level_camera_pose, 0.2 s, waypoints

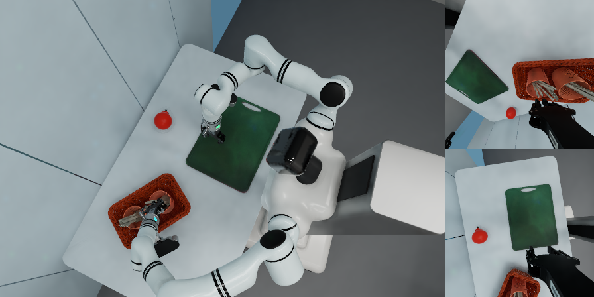R -34 1050 357, 0 100 0, 83 0 -56, 45. L -257 1136 121, -9 84 54, -87 19 -45, 15. Camera 1312, 0 96 29, 100 0 0
R492763339500600500583500444045 L436784280491584554413519455015

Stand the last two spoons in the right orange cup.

R492763339500600500583500444046 L435784280490584554413519455017
